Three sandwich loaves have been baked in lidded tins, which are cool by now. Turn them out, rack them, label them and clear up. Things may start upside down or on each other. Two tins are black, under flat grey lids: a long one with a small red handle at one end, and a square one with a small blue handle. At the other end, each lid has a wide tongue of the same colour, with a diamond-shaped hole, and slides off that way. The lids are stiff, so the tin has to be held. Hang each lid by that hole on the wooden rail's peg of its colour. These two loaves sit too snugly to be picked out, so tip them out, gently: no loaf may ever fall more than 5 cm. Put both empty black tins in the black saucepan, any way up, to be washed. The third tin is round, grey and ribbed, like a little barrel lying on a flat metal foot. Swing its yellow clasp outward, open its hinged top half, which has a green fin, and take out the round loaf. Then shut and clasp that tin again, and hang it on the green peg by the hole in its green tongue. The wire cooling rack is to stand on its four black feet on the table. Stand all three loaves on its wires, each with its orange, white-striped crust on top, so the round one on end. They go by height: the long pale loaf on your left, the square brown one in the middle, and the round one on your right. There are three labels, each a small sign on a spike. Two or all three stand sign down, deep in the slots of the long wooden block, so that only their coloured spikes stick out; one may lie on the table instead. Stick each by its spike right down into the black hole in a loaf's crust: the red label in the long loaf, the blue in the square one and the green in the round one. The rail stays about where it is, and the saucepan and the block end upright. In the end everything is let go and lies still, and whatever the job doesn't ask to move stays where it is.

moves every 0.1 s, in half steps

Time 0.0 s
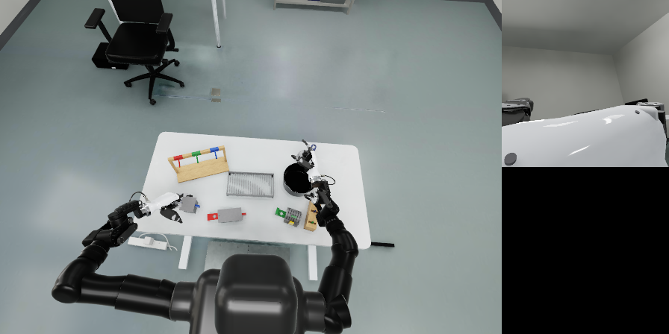C564 R557733388436442550551517584098e590722276 L435746317586543473528505596093e383677247

L501502499e501500501
L506510497499504504500e500502506
L513518496497508508500e500504511
L516536488493510515500e501508518
L519546485493514518500e501512521
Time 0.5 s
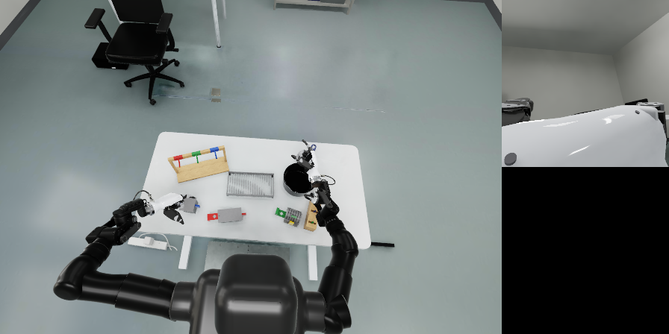C564 R557733388436442550551517584098e590722276 L437749317582548469531508595093e383677249

L523550483491516520500e502516526
L522562476491516522500e502522528
L524562479494518523500e502528528
L524564482495518524500e502536531
L522568485497516525500e502542528
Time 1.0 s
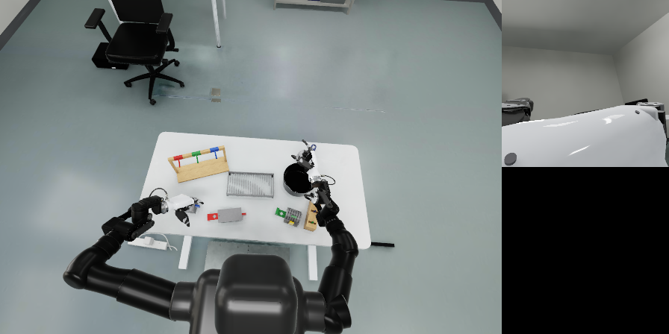C564 R557733388436442550551517584098e590722276 L442763316562565457543518588093e383684256

L521564488500514523500e502548526
L520560495504512521500e502554520
L517554503507508521500e503558514
L511548509508502517500e503562506
L505542514512498516500e503564497
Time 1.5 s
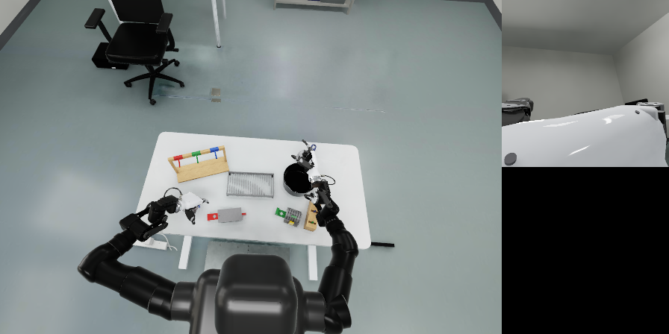C564 R557733388436442550551517584098e590722276 L445773321545581462545517588093e384697259

L495538518512494516500e503564492
L487528521514488514500e505562485
L477522525515484513500e505558479
L468518522512482513500e505554476
L461514520511480512500e506548475
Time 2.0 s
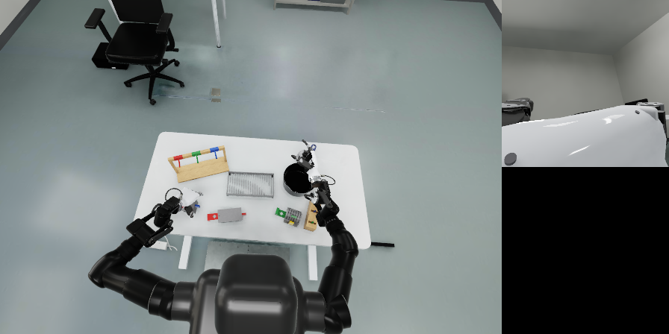C564 R557733388436442550551517584098e590722276 L437776331536592482530506595093e385711255

L457510516511480509500e506542472
L455508510508480509500e506536472
L460508502505482509500e505528476
L472506502504488504500e505520482
L484504498503494503500e503512489
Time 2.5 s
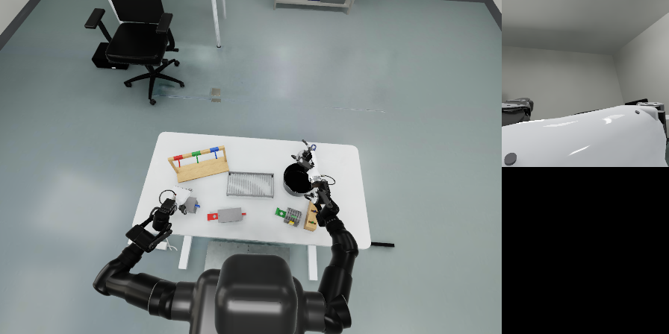C564 R557733388436442550551517584098e590722276 L427775335531595495516500599093e386718250

L494506497e501504496
hold
hold
hold
hold
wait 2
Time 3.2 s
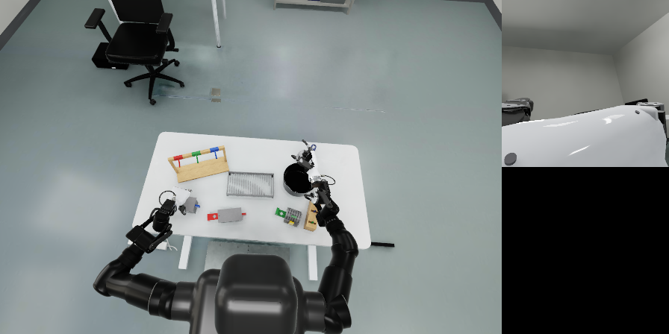C564 R557733388436442550551517584098e590722276 L427776334530595495515500599093e386719249

R500500500500500500483 L500506500
R500500500500500500483 L497512500
R500500500500500500494 L497516500499498499500
L499514499
L499512499
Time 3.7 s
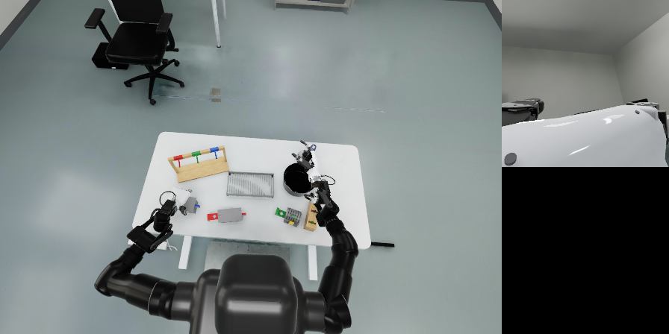C564 R557733388436442550551517584082e590722276 L426778334531595496514500599093e386720249

L499512499
L499512499
L499512499
L497512497
L499508499
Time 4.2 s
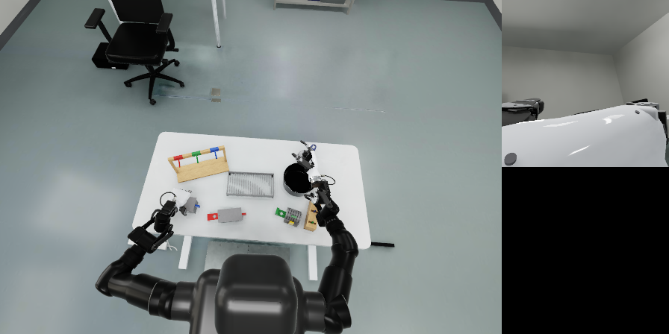C564 R557733388436442550551517584082e590722276 L426781334531595496514500599093e387720249

L499508499500498500500
L499508499
L500510497
L499510499
L499510499
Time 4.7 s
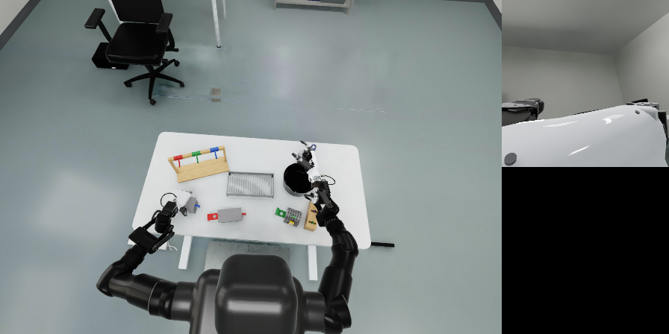C564 R557733388436442550551517584082e590722276 L426783334531595496513500599093e387721249

L499510499
L499512499
L499512499
L499508499
L499504499499500501460
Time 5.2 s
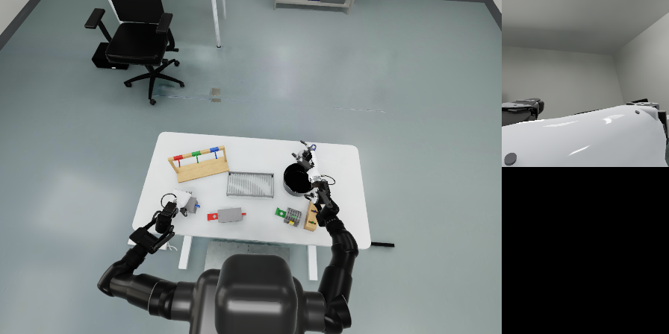C564 R557733388436442550551517584082e590722276 L426785334531595496513500599081e388722249

L499502499499500501460
L499502499500500500460
L499500499500500500460
L499500499500500500460
L499500499500500500460
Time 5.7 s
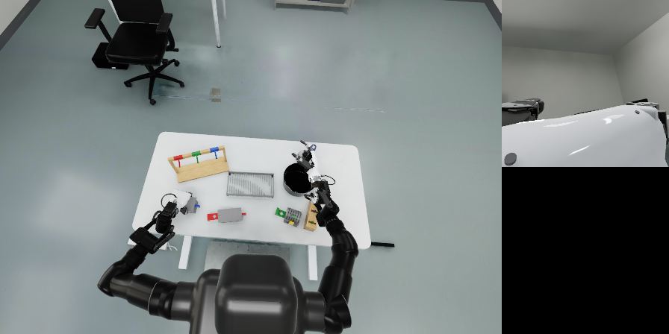C564 R557733388436442550551517584082e590722276 L426785334530595496513500599069e387722249

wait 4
L499486499
L499470499
L497462503
L499462504
L499476504
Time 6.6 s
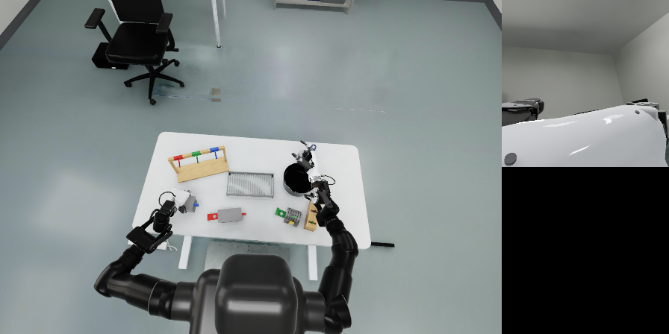C564 R557733388436442550551517584082e590722276 L426778334531595496513500599069e386719249

L500490503
hold
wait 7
R495502491496498504500 L507492499501504499490
R488504484494494508500 L517484498504508499490
R488504481493494510500 L523480495506510497490
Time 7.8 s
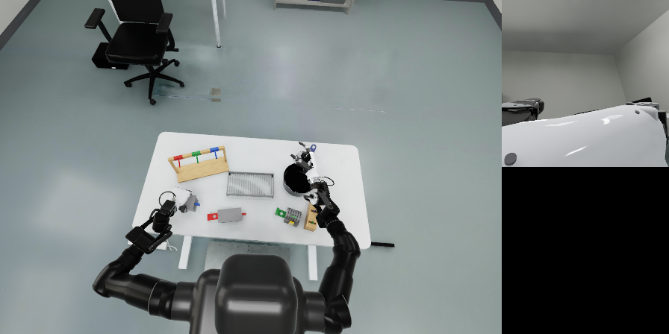C564 R556733386437441550549520585082e591722275 L427776334531595497516498599069e386718248

R490504481493494510500 L521482493506510497490
R489504480493494510500 L520484495506510497490
R493504487494496508500 L513488496504508499490
R490502484494496508500 L514488497504508499490
R488500479493494510500 L520486498506510497490
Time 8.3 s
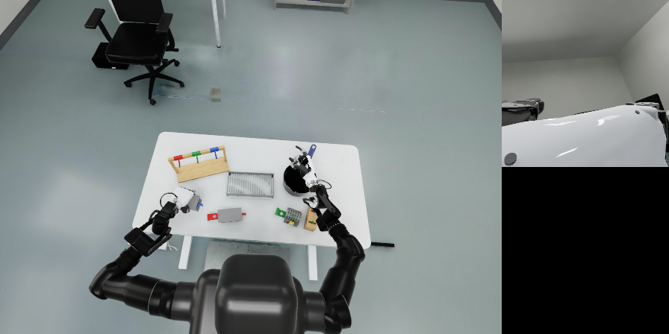C564 R552734381440439551542530586082e595723272 L433771333533594499525493597069e385716247

R485502476491494511500 L524484496507512496490
R488502476491494511500 L523484495507512496490
R486504477493494510500 L520486495506512497490
R488502479493494510500 L520486495507510499490
R486500477491494511500 L520484498507510499490
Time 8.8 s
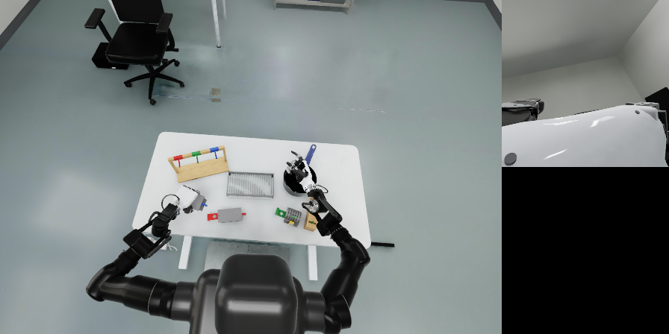C564 R548734375443437552533541585082e599723269 L439767332536593501534486593069e384714246

R488500476493494510500 L521484496506512497490
R486500474493494510500 L520484498509512497490
R486500477490494510500 L520484498509510497490
R492500486494496506500 L513492496503506497490
R493498484496496507500 L514488497504506499490
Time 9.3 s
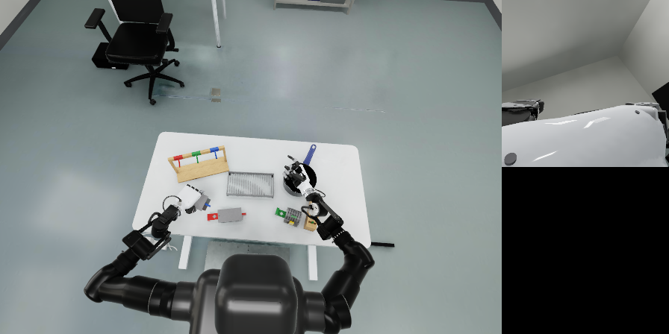C564 R544734370445436554525548584082e601723266 L443763332538592503541480589069e383713245

R488498479493494510500 L518484496507510499490
R485498476493494510500 L521482496506512497490
R488498476493494510500 L518484496506510497490
R488500476491494511500 L521480499509510497490
R493500484494496506500 L514490497504508499490
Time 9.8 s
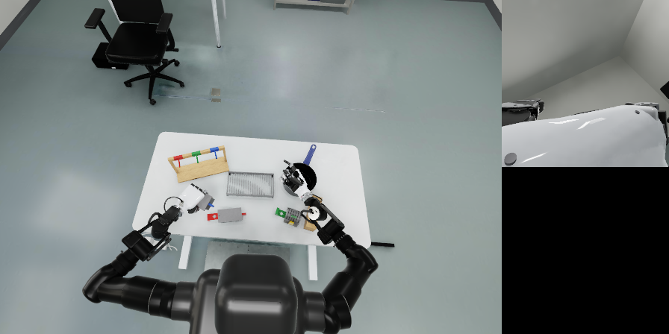C564 R540734364448435555516556581082e604723263 L448759331540591505548474584069e383712245

R493500484494496506500 L514490497504508499490
R489498480493494510500 L517484498507510499490
R486498474493494510500 L521480496509512497490
R488496476493494510500 L521480496507510496490
R488498476491494511500 L521482496506510497490
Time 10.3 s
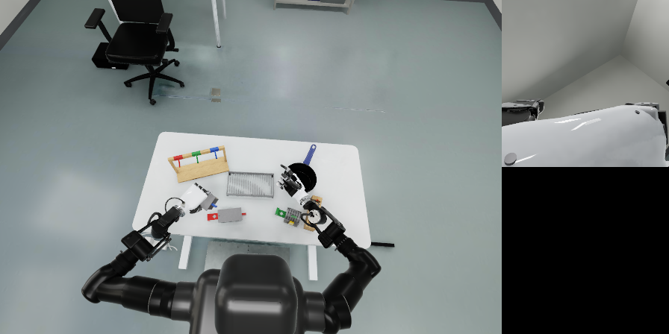C564 R537734359451434557507562578082e605723260 L453754330543590507554468578069e383711245

R493498484494496506500 L514490497504508499490
R493498484494496506500 L514488497506508497490
R490498481494494508500 L518486496506510497490
R488498476493494510500 L521482493507510499490
R489498477491494511500 L523480495509510497490
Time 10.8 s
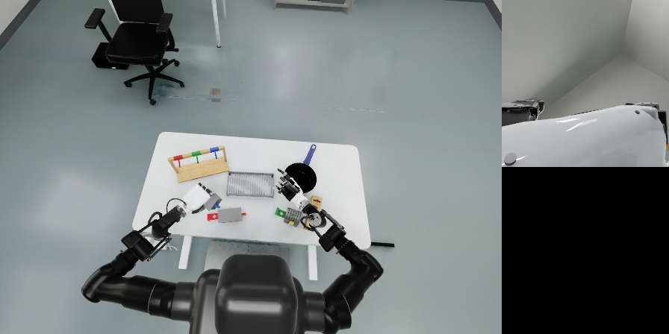C564 R534733354453434559499567574082e607723258 L458751329545589508560463571069e383711246

R488498476491494511500 L523480495507512496490
R493498484494496506500 L514488497504508499490
R493500484494496506500 L513488499504506499490
R492500480494494508500 L517484495506510497490
R488500476493492510500 L523480492507512496490
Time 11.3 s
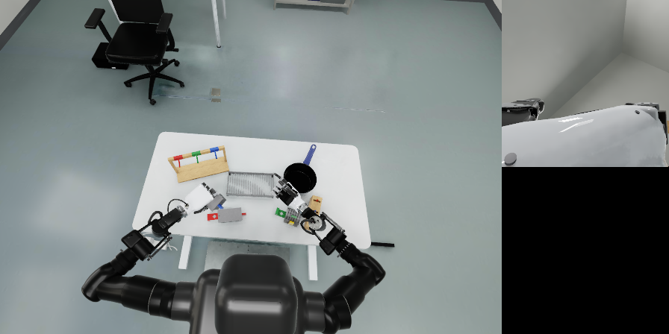C564 R532733348455434560490571570082e608723256 L462746328548587508564459564069e383711246

R489498477490494510500 L523482495509510497490
R489498477491494511500 L523482495509512497490
R493500484496496507500 L517488495503508497490
R493500484494496506500 L513488496504506499490
R491500479493494507500 L519486493506510497490
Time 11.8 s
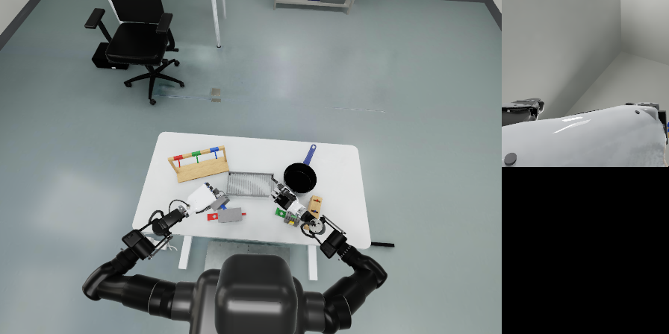C564 R529733344457435563482574565082e609723254 L466743327550586509568455558069e383711247

R488500476491492508500 L524482491507512496490
R488500476491492511500 L523482495507512496490
R488500476493492510500 L524482493507512496490
R495502486496496504500 L514490497504506499490
R493500484494496506500 L513490496503506497490
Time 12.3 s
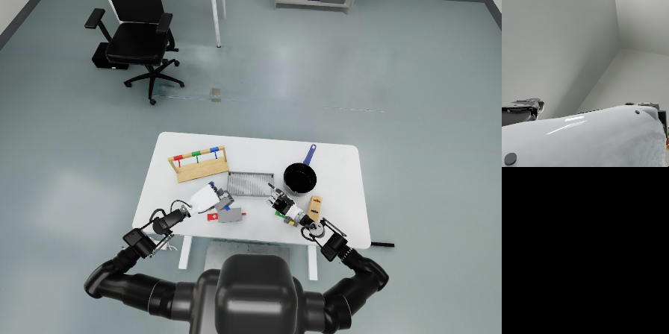C564 R526733338458436564472577558082e610724252 L471739325553584509572450548069e383712249

R488500479491494508500 L520486492506510497490
R486500474491492508500 L523482492507512496490
R486502474493492510500 L523482492507512496490
R488502476493492510500 L521482493507510496490
R485502476491492508500 L520482492507510496490
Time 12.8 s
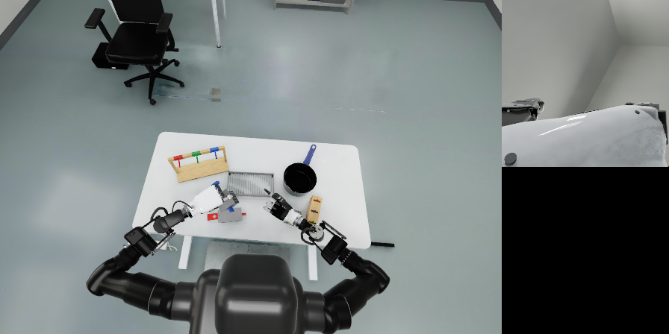C564 R523733332459438566462578550082e611724251 L476734323556582509575445538069e384713251

R484502474491492508500 L520484492507512496490
R484502474491490508500 L520484492507512496490
R484502474491490508500 L520484495507510496490
R484502474491492508500 L520484492507510496490
R489502483494494506500 L514488495504506496490e500492508
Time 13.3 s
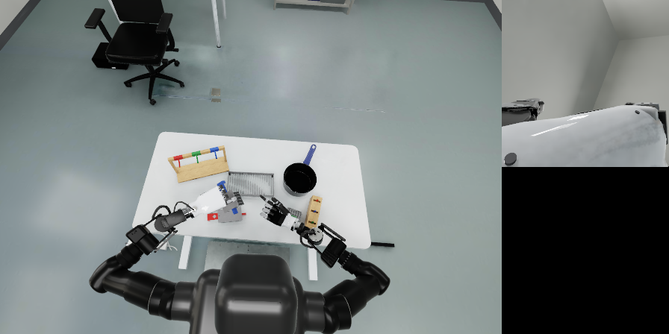C564 R519733327458439568453578542082e611725249 L481730321559580509576441528069e385714252

R489500483494494506500 L513490496504506496490e500492508
R485500478491492508500 L513484496507508499490
R482500473491492508500 L517484495507510499490
R482500473493492510500 L519484493507512496490
R482498473493490510500 L519484493507512496490
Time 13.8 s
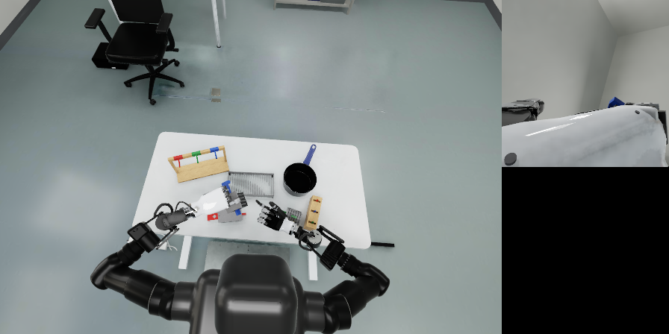C564 R515733321458441569445577533082e611725249 L485726319562578508576438518069e386714255

R486500483494494506500 L513490496506506497490
R486498483494494506500 L513488496506506497490
R485498478491492508500 L516486493507508496490
R483496477491492508500 L519484493507510496490
R485496478494492508500 L516488493506510497490e503492514
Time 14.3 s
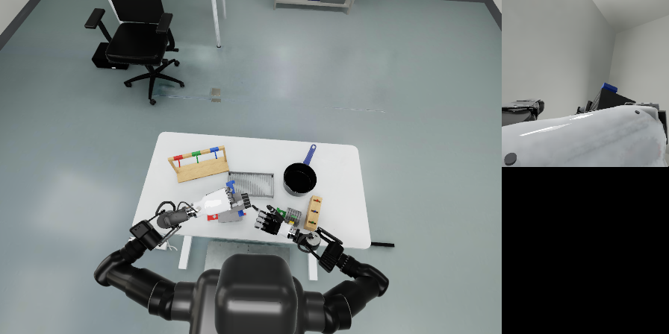C564 R512732316457442570438575525082e610726248 L489723317564576507576435509069e387715257

R485498478496492507500 L514488495506508497490e500488514
R488498481494494506500 L508486500506506497490
R490496484494494506500 L508490500503504497490
R490498487496496504500 L509492497503504497490
R490498487496496504500 L510494496504506499490
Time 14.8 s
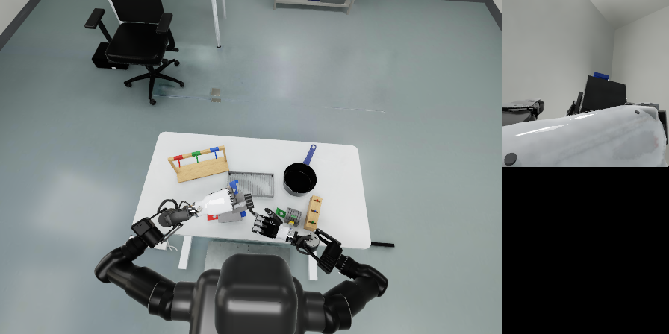C564 R509731312457443570434573519082e610727248 L491720316566575507575434502069e387714260

R490496487496496504500 L509494497504506499490e500488508
R492498489496496504500 L509494497e500486508
R493498490497496506500 L504490501504502499490
R493498490499496504500 L506494497
R495500491497496503500 L506496497501504499490
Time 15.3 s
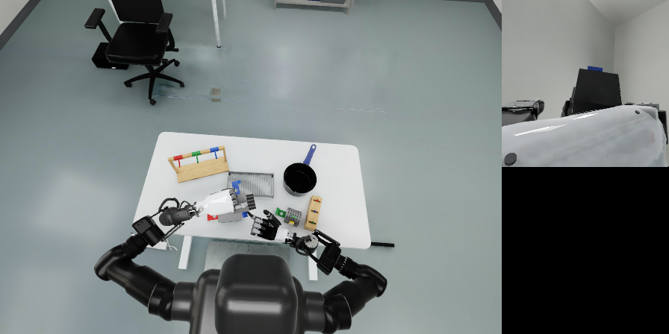C564 R508730310457443570431571515082e610728248 L493719316567574507574433498069e388712261

R495500491 L506498497501504499490
R495498491497498503500 L506496497503504497490e498488507
R495498491497496503500 L506496497e498486507
R495498491497496503500 L501492504504502499490
R495498491497498503500 L503494500
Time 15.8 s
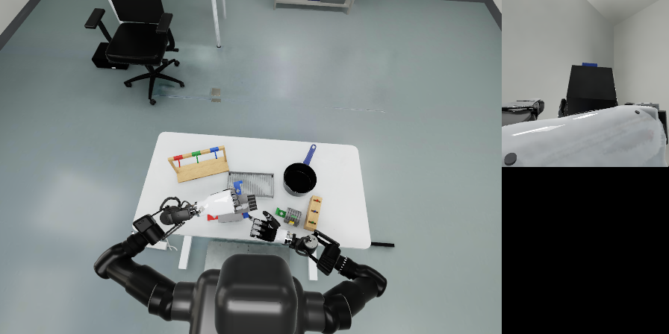C564 R507730308456443570429570512082e609728248 L494718315568573506573432495069e388711263

R493498490497498503500 L506496497503502500490
R495500491497496503500 L507496496503504500490
R495500491497496503500 L507496496
R496500496 L504498499
R497500497 Le499488504
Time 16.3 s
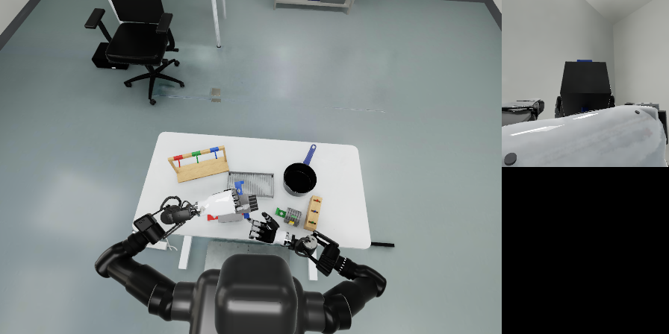C564 R506729307456444570428568510082e609728248 L495717314568573506573432492069e388711264

Le499488504
L500496503
hold
hold
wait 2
R493492510
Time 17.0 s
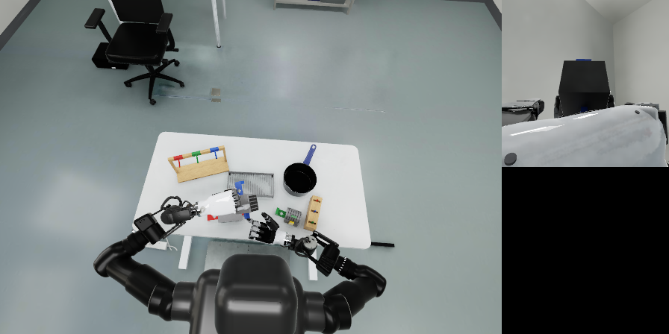C564 R505729307456444570427568509082e609729248 L495717314568573506573432492069e388709264

R487484518500500503500
R487480527
R487480527501500501500
R490482524
R493486518
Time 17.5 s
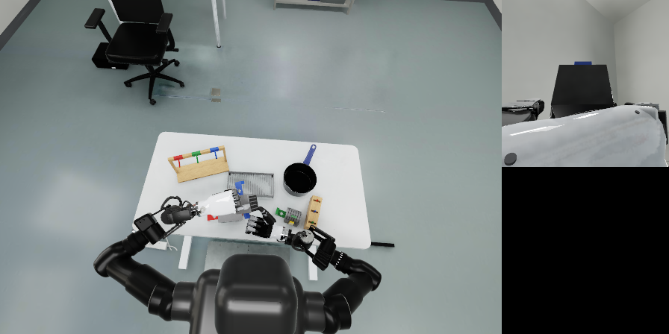C564 R502725311456443570426567508082e606730252 L495717314568573506573432492069e388709264

R497492511501500501460
R500496506501502501460
R500498503500502500460
R500498503500500500460
R501498501500500500460
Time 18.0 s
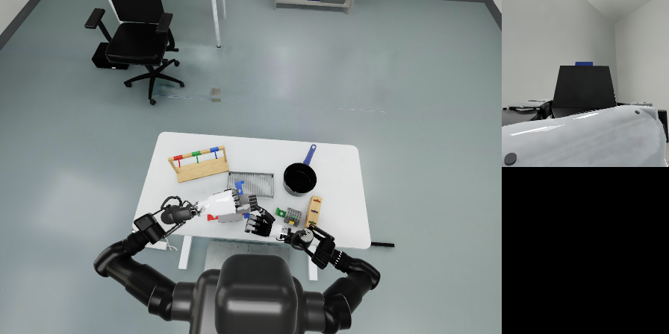C564 R502725312457443570426567509059e606730253 L495717314568573506573432492069e388709264

hold
hold
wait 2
L500500500501502499528
L500500500501502499528
L500500500500500500520
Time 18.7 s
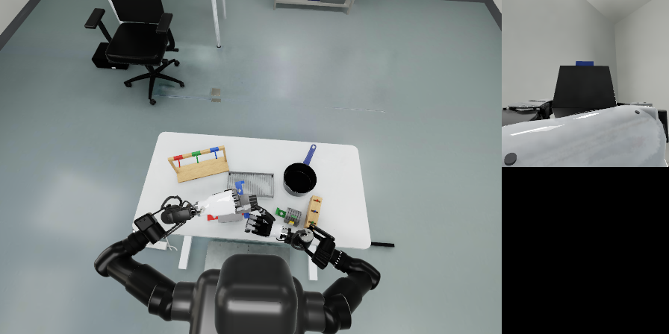C564 R502725312457443570426567509059e606730253 L495716314569572506572431491086e388710264

L497504503499498501505
L499504501
L497506500
L496506501
L483492502
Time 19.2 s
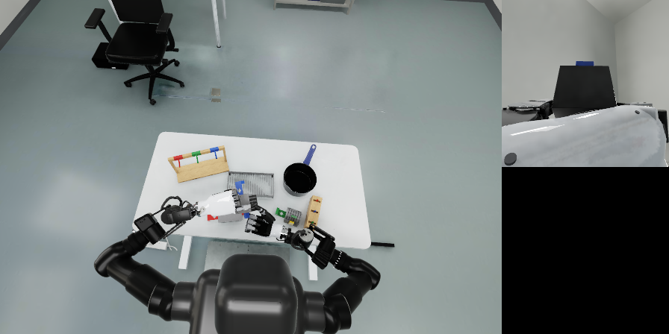C564 R502725312457443570426567509059e606730253 L495715314570571506572431491089e388709264

L470476501
L462474501
L460474499
L476490501
L490506504
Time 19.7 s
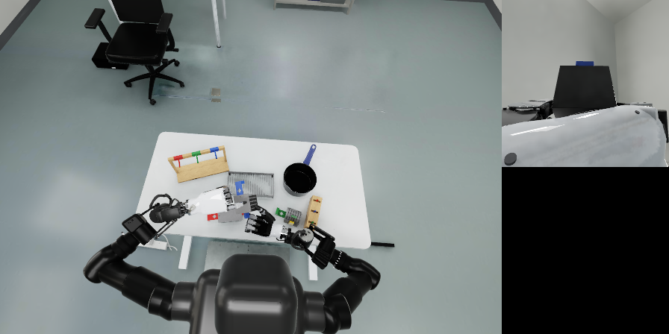C564 R502725312457443570426567509059e606730253 L489708314570571506572431491089e385703260

L496508501
L496508501
L496508501
L496508501
L499506501
L497506503
L497506503
L499506501
L497506503
L497506503
L497506503
L497506503
L497506503
L499506501
L499504501
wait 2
L497502506499500499500e500506500
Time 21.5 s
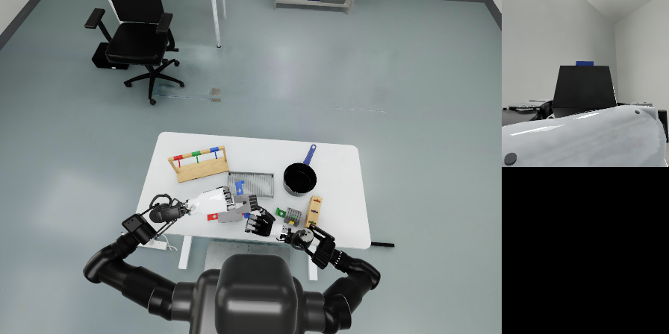C564 R502725312457443570426567509059e606730253 L488709314569572506572432492089e385704259

L494504520497496491500e504528499
L489506538496488482500e511556495
L476520553491482473500e519582485
L456536567487474466500e526600469
L433560575482464464500e535610450
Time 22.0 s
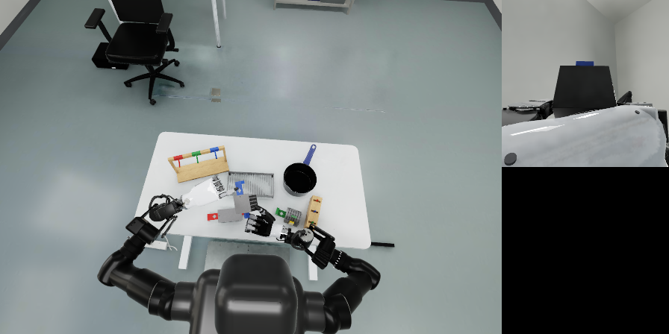C564 R502725312457443570426567509059e606730253 L480712328580557517557418504089e389720255

L412584573478456466500e544608430
L393608562475452468500e550598416
L383622543472452474500e553582411
L389624520472456480500e551562415
L411606502476464484500e542542429
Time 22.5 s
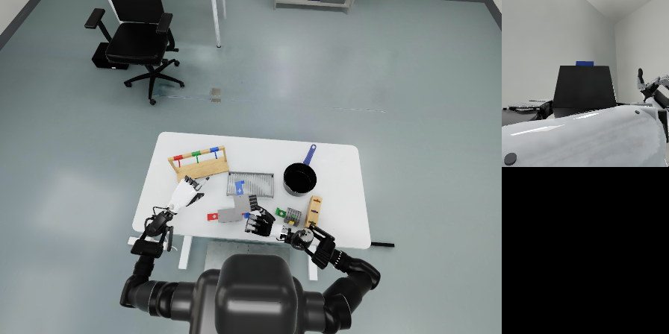C564 R502725312457443570426567509059e606730253 L453736340579545541530413538089e400740237

L445572495485478490500e528524454
L477532494493490496500e513510479
L494508497
hold
hold
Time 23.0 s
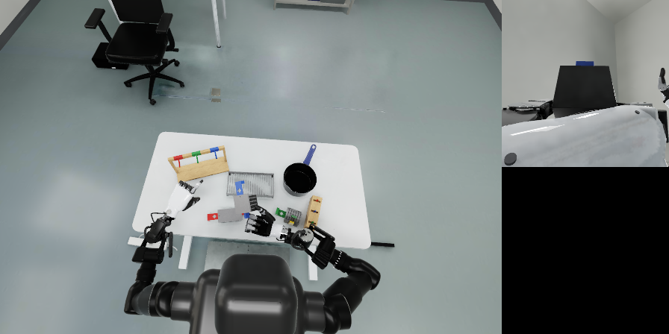C564 R502725312457443570426567509059e606730253 L448743339578545544524414545089e403742232

hold
Re500502500
R500500500504500499490e499502499
R499502499509500497490e499502499
R497500497510500496490e499504499
R497500494511502495490e499506496
R499500493517502495490e497506494
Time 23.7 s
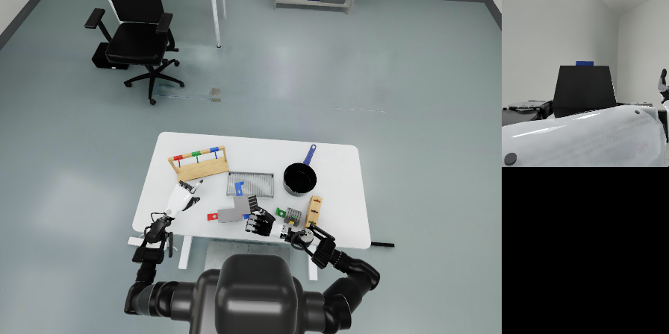C564 R502725312455438564429569517059e605730253 L448743339578545544524414545089e403742232

R497502491521500493490e497508494
R499504493521502491490e496508493
R499504493524502491490e497510491
R497502491529502489490e496510493
R496506490529502486490e495510491
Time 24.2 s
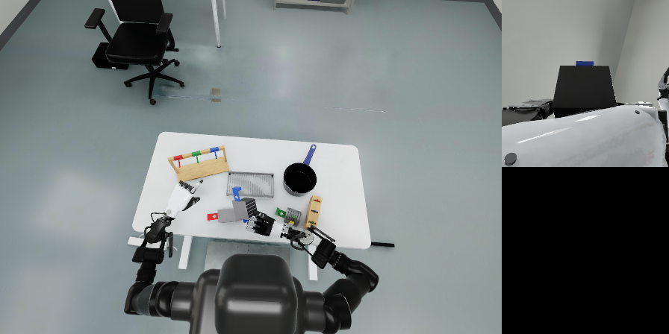C564 R501726310448429548437569535059e605732251 L448743339578545544524414545089e403742232

R497508489531502486490e496512490
R497510489533502485490e495512489
R499514490533502485490e495512489
R497516489534502484490e495512489
R497522489534502481490e493512487
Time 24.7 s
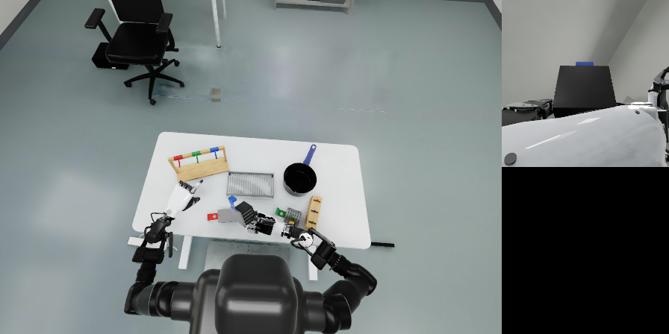C564 R500729306436427524448563557059e604735248 L448743339578545544524414545089e403742232

R499524490536502479490e495514486
R499528490536502479490e493514487
R499532490536500479490e493514487
R500534492536500477490e493512487
R501538496534502475490e493512484
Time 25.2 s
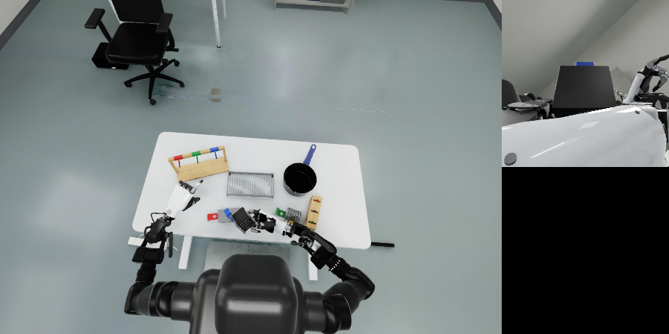C564 R500738304421439499462549578059e602738245 L448743339578545544524414545089e403742232

R503542494534502475490e493512484
R504544496533500474490e493512484
R507546499532500472490e493512484
R510548502532500472490e493512484
R513552502529500472490e493512484
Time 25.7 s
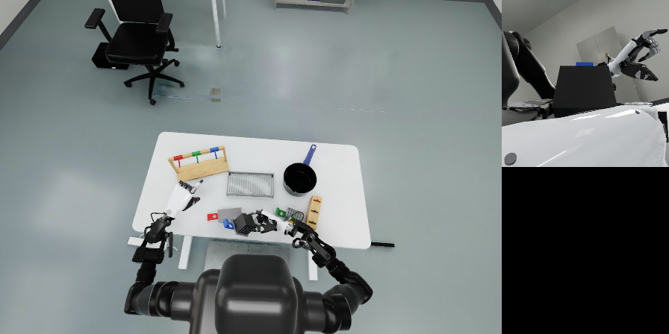C564 R503751304407466483472531591059e601741241 L448743339578545544524414545089e403742232

R515552505527500471490e493510484
R517550506526500472490e493510484
R520550506523500472490e493510484
R521550507523500472490e493510484
R524548510520500472490e493508484
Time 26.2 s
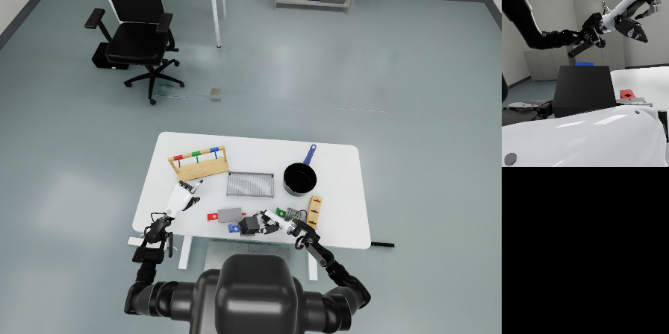C564 R509765306402499478478515596059e599743237 L448743339578545544524414545089e403742232

R525546509519500474490e495508486
R527544508517500475490e495508486
R527540508516500476490e495506486
R525536509513500476490e495506489
R524532508510500479490e493506490
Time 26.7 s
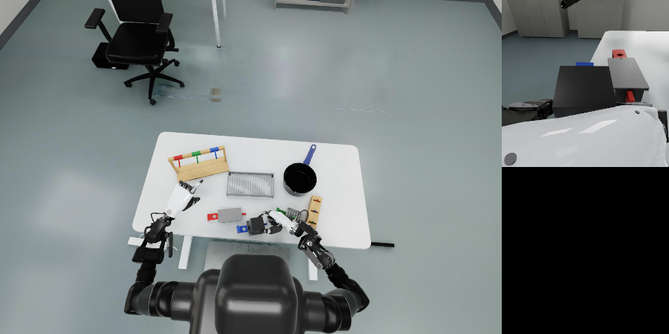C564 R516777309406527480480505598059e598744235 L448743339578545544524414545089e403742232

R523528506510502482490e496504490
R520524506509502486490e496504490
R515518505507500487490e496504493
R513514504504500490490e496504496
R508510503503500494490e499502496
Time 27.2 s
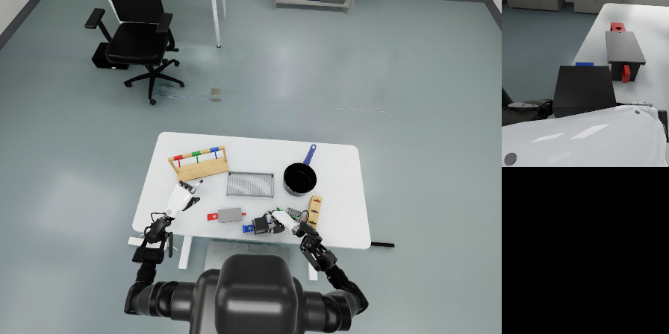C564 R522782310410540483481501598059e597745233 L448743339578545544524414545089e403742232

R504506501e499502496
Re500500497
hold
R497498497
R497498497
R496498499
R496498499
R496498499
R496498499
R496498499
R496498499
R497498497
